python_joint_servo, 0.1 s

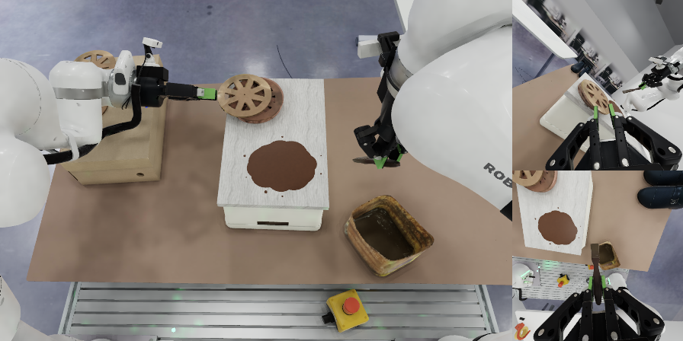R joints 15 -36 16 -127 9 92 18, 291 -186 341, -2 0 -100, 20 -98 -1, 20. L joints -23 18 25 -118 -91 86 85, 549 135 197, -5 -100 -7, -57 -3 82, 28. Camera -11 0 869, 47 4 -88, 0 -100 -4
right.servo_j([0.267, -0.634, 0.273, -2.218, 0.166, 1.613, 0.323])
right.gripper.move(0.020)
left.servo_j([-0.408, 0.314, 0.432, -2.057, -1.584, 1.498, 1.484])
left.gripper.move(0.028)

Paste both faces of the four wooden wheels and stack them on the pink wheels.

right.gripper.move(0.000)
left.servo_j([-0.426, 0.309, 0.417, -2.060, -1.603, 1.529, 1.479])
left.gripper.move(0.029)
